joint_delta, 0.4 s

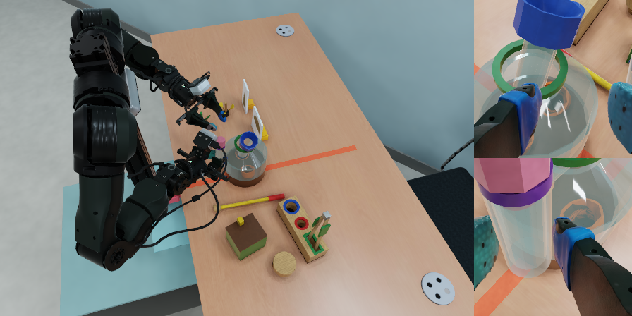R joints -18 36 -37 116 12 -7 -18, 218 -34 160, 69 52 -51, 63 -78 5, 26. L joints 6 -56 40 115 -35 -5 0, 237 45 208, 58 -74 -34, -78 -62 2, 33. Camera 122 -561 922, 15 55 -82, 96 -27 0

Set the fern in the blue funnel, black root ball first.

R470438425459411460539474 L609443444466494518407499
